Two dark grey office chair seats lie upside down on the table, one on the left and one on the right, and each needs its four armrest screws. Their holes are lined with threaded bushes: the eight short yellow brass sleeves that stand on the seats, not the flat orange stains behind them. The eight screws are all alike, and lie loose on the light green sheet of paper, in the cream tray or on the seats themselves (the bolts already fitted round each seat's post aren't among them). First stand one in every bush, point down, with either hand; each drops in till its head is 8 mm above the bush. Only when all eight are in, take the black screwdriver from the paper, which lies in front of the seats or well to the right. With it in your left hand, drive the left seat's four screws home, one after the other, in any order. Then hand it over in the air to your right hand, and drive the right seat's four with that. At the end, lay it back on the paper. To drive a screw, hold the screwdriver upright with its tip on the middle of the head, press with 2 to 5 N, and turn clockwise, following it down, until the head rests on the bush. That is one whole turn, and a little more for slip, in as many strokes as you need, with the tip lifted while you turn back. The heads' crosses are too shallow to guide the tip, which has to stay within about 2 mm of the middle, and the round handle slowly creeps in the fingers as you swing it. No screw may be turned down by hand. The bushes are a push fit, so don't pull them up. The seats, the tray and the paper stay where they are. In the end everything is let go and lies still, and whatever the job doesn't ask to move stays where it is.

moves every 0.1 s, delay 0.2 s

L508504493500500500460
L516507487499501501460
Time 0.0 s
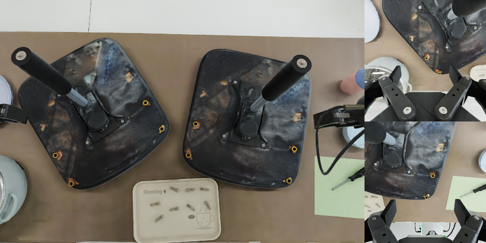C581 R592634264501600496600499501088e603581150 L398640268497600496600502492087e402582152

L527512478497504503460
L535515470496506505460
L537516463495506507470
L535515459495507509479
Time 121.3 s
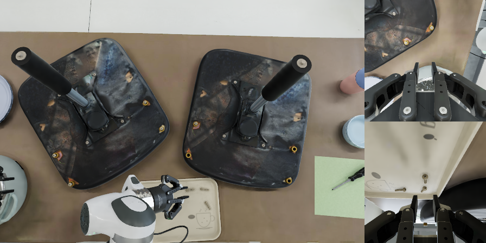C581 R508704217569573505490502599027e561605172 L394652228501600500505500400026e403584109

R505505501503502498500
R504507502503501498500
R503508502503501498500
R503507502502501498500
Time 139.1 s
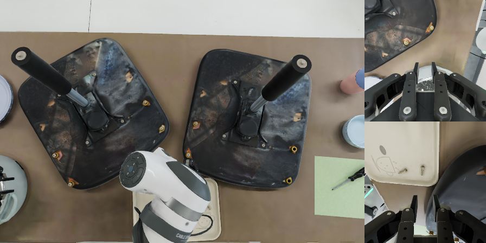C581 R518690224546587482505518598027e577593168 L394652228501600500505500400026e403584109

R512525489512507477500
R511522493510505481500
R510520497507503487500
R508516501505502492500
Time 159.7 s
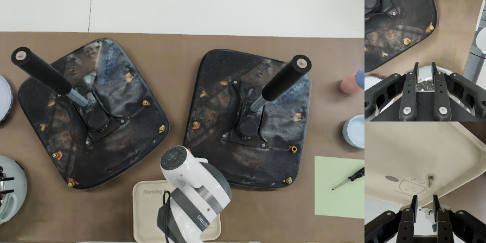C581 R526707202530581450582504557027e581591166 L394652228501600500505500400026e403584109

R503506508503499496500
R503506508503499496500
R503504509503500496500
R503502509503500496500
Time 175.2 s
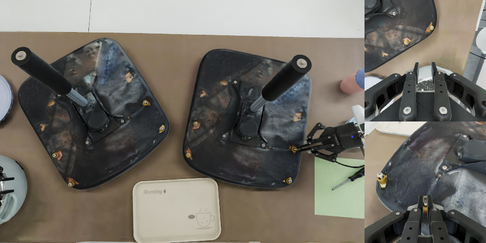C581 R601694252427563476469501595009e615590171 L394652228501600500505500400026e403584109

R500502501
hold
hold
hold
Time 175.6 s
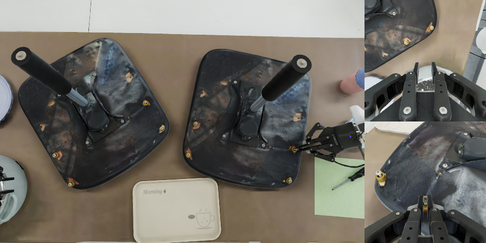C581 R601695252427563475469501595009e615591172 L394652228501600500505500400026e403584109

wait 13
R500499500500500500530
R500499500500500500530
R500499500500500500530
R500500499500500500518
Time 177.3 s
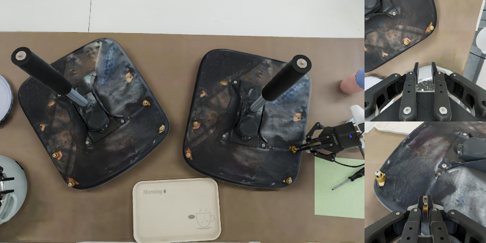C581 R601695253427563476469501595014e615591172 L394652228501600500505500400026e403584109

R500500499500500500507
hold
hold
hold
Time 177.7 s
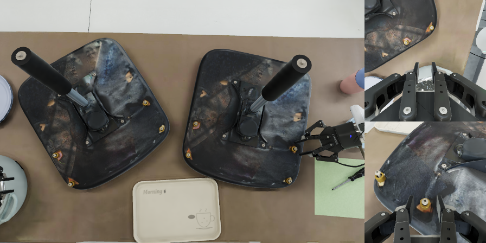C581 R601695253427563476470501595039e615591172 L394652228501600500505500400026e403584109

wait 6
R507492496
R514485493501500499500
R527483487503499494500
R537483481505497490500
R544485475506496486500
R545490471507495484500
R546496470508495482500
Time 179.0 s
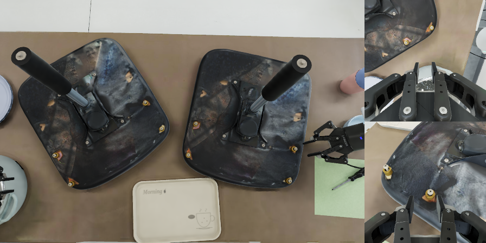C581 R608692251430567478470500595039e615589169 L394652228501600500505500400026e403584109

R541501472508495482500
R541504472509495482500
R542507472509494481500
R539507473508494482500
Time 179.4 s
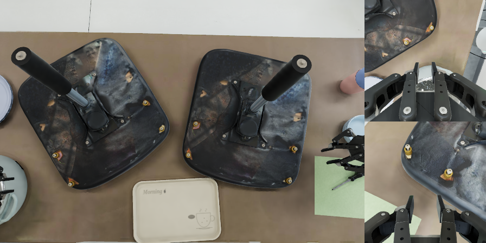C581 R622690245442579480466498594039e615585160 L394652228501600500505500400026e403584109

R540508473508494482500
R541509473508494482500
R541509474507494482500
R542512473507494483500
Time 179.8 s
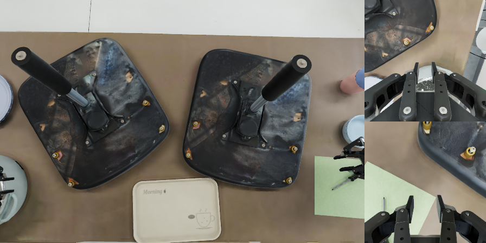C581 R634693240457589484461498592039e614583152 L394652228501600500505500400026e403584109

R542513474507494483500
R541514475506494484500
R530510479505495488500
R524510482504496491500
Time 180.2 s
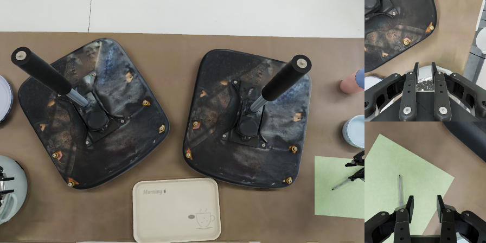C581 R646697234472595488457499590039e614581146 L394652228501600500505500400026e403584109

R521510486503496492500
R520510487503496493500
R518509489502496494500
R514506491502497495500
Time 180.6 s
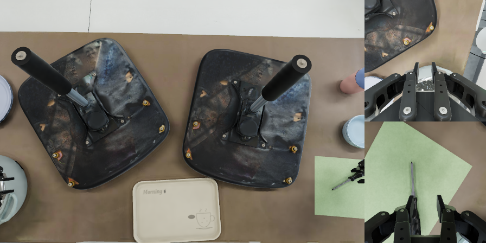C581 R653701230479597490456500590039e614581144 L394652228501600500505500400026e403584109

R511505493501497496500
R510506494501497496500
R510507495501497496500
R510508495501498496500
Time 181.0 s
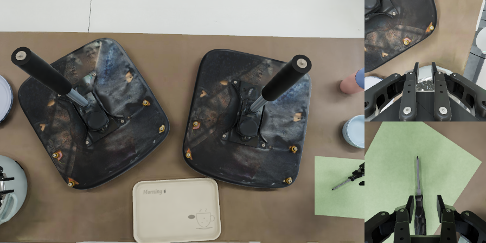C581 R656704228480598491455499589039e614581143 L394652228501600500505500400026e403584109

R510508495500498496500
R509508496500497497500
R509508497500497497500
R509507498500497497500
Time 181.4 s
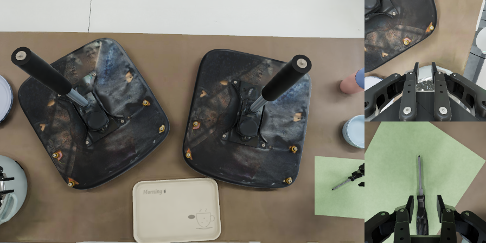C581 R656706227481598492455499589039e614581143 L394652228501600500505500400026e403584109

R508506499500498497500
R508505499500498497500
R508505500500498497500
R508504500500498497500
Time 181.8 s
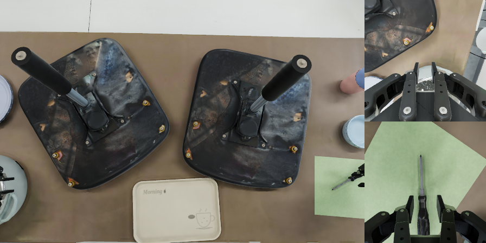C581 R656706226481598492455499589039e614581144 L394652228501600500505500400026e403584109

R507504500500498497500
R507504499499498497500
R504503499499498498500
R502502500
hold
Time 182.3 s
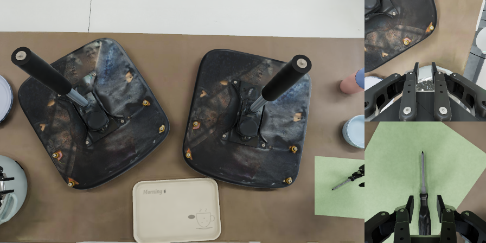C581 R658707226483598491454500589039e614581144 L394652228501600500505500400026e403584109

hold
hold
hold
hold
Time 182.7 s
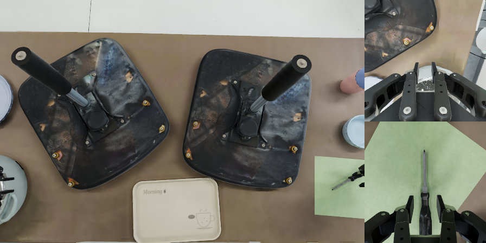C581 R658708226484598491453500588039e615581145 L394652228501600500505500400026e403584109

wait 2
R500502500
R500506500
R500510501
R500513500
R499514500
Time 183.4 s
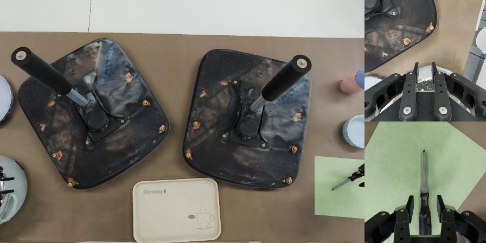C581 R659708226484598491453500588039e615581145 L394652228501600500505500400026e403584109

R498514500
R498512500
R497510500
R497508500
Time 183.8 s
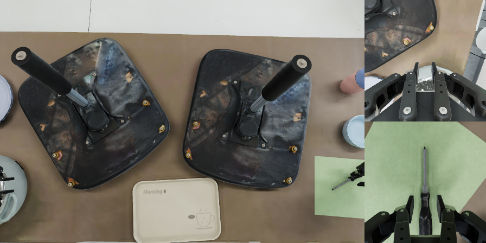C581 R659711226485598490453501588039e615581147 L394652228501600500505500400026e403584109

R496507500
R496506500
R495505500
R495505500
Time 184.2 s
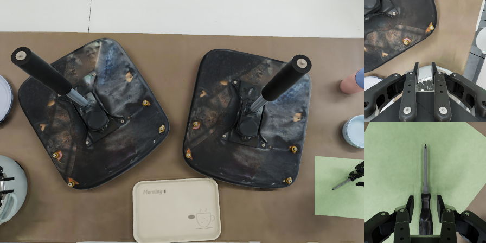C581 R660713226485598490452502588039e616582149 L394652228501600500505500400026e403584109

R495505500
R495505500
R495504501
R495504501
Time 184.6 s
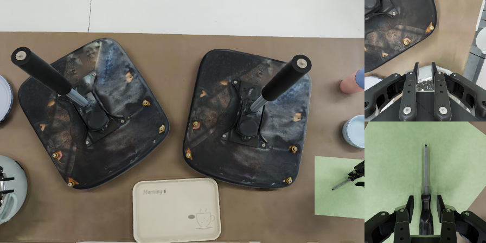C581 R660714226485598490452502588039e616582149 L394652228501600500505500400026e403584109

R495503501
R495503501
R495502501
R496501501
R498501501
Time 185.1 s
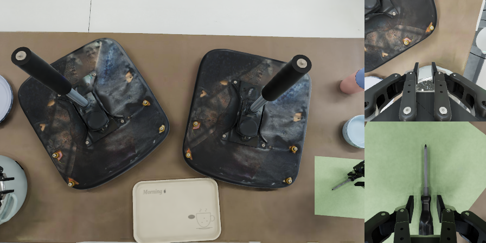C581 R659715226485598490452502588039e616582149 L394652228501600500505500400026e403584109

hold
hold
hold
R500500500500500500462 L500500500500500500526
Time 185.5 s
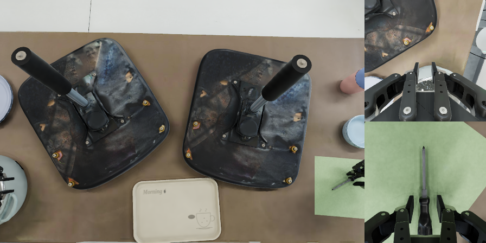C581 R658715226484598491453500588039e616582149 L394652228501600500505500400026e403584109

R500500500500500500462 L500500500500500500526
R500500500500500500463 L500500500500500500526
R500500500500500500478 L500500500500500500513
R500500500500500500487
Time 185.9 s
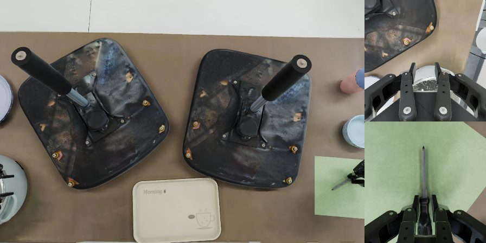C581 R658715226484598491453500588018e616582149 L394652228501600500505500400045e403584109

R500500500500500500487
R500500500500500500487
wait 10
R499488500 L511498501
R497477500 L522496503
R491463501 L535494505
R485450501500501500490 L545491506
R479441500 L550489508
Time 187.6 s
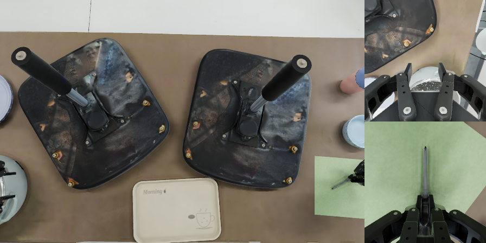C581 R658714227484598491453500588014e615582148 L397652229501600500505500400052e403584109

R483451498 L536490506
R480455496498506499490 L536491507
R476459494496510500490 L538491509
R471458495495514501490 L545491511
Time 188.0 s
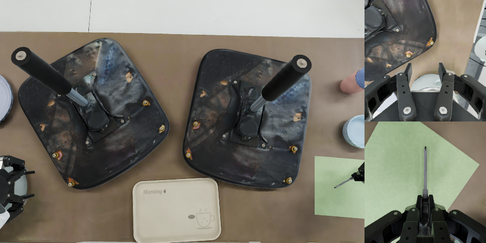C581 R653703229481598493454497589014e613580142 L409650229501600502505501400052e404585108

R469460496494516501490 L550491512
R469462498495517502490 L552492514
R469465498495518503490 L552493516497500500500
R470469498495518504490 L552493517496500500500
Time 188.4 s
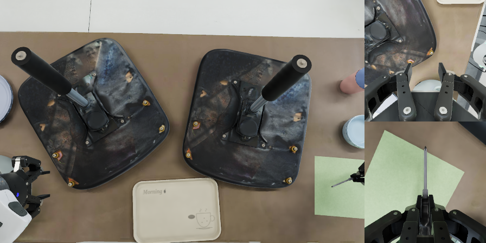C581 R646695229479597492465500594014e611580136 L421647230501600503505503400052e405584109

R471471497494519504490 L553493517496500500500
R471473498494519504490 L553493517496500499500
R471474498494518504490 L554494517497500499500
R472475497493518504490 L554494517497500499500
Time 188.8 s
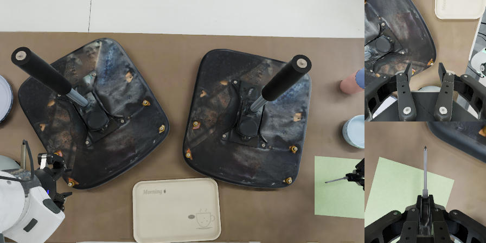C581 R638689230473596492481503598014e610579133 L436644231500600503505503400052e406583114

R472475497493518504490 L554494517497500499500
R473476497493518504490 L555494516496500499500
R473476497493518503490 L555494516496499499500
R473477496492518503490 L555495517496499499500
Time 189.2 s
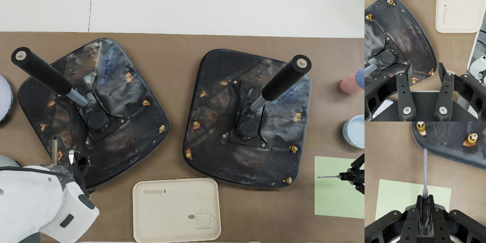C581 R630686231467594492498508600014e609579132 L450642233500600503505503400052e407582120

R473477496492518504490 L555495517497500499500
R473478496492518504490 L555496517497500500500
R474478496492518504490 L554496517497500500500
R474479496491517504490 L553497518497500501500
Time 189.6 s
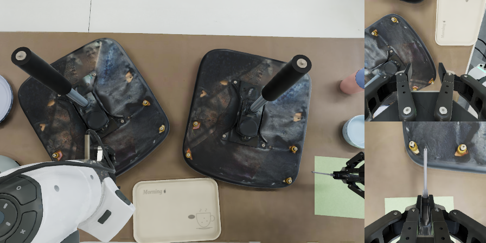C581 R623683232462592493515514598014e608579131 L465640235501600503505503400052e409581128

R473479496491517504490 L552498520497500502500
R473479496491517504490 L551499521498500502500
R470479496489519504490 L550500522
R467478496488522505490 L549502522
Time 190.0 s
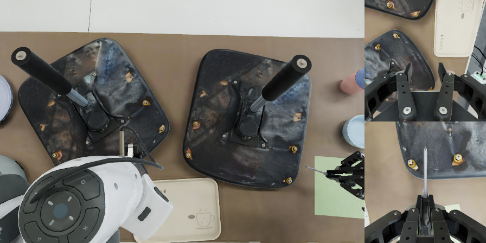C581 R616681232456590493530522593014e607579130 L481638236502600501505501400052e411581137

R464478496486523505490 L541504520
R464478496485523505490 L534506519
R463479495485523506490 L523508517
R464480496484523506490 L514509516
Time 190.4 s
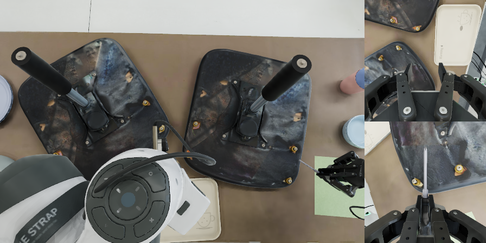C581 R607679233450586493547534582014e607579130 L494638238503600501505501400052e414582147

R464480495484523506490 L507507514
R464481494483522506490 L504505512
R464482494483522506490 L503504511
R463484494482521506490 L503504511
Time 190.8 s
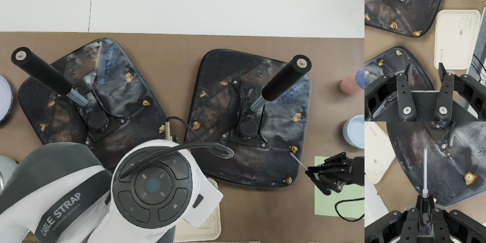C581 R597676235442581494561548563014e606579130 L498639239503600500505500400052e416584152

R463485493481521506490 L504504510
R463486492481521506490 L504504507
R464487493480520506490 L503503505
R464488493480520506490 L501501502
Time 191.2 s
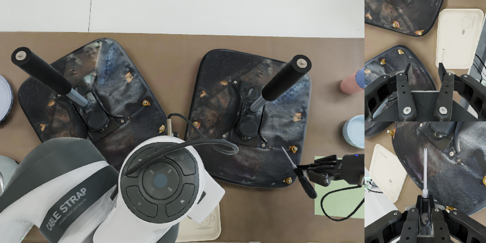C581 R587673236436576494569561540014e605579130 L498640241501600501506500400052e416584154

R464488493480519506490
R464489493479519507490 L498497498
R464490494479518507490 L498497497
R464491495478518507490 L498498497
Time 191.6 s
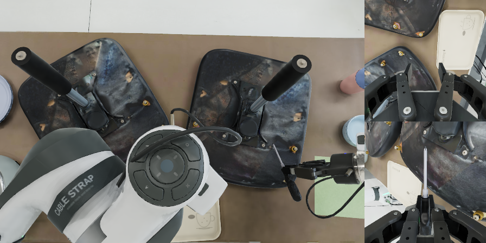C581 R577671237429571495569571514014e605579130 L499641242501600499506499400052e417585156

R464491496478517506490 L497499498
R463492497477517506490 L497500498
R463493498477516506490 L497500498
R463494499477516506490 L497500498
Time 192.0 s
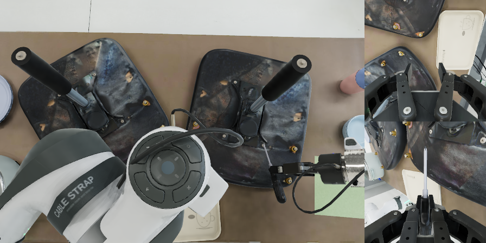C581 R567669237423564495564576487014e604579131 L499640242501600499505499400052e417585156

R464495500476515506490 L497500498
R464496501476515506490 L497500498
R463496502476515506490 L497501499
R463497502476515506490 L497502499
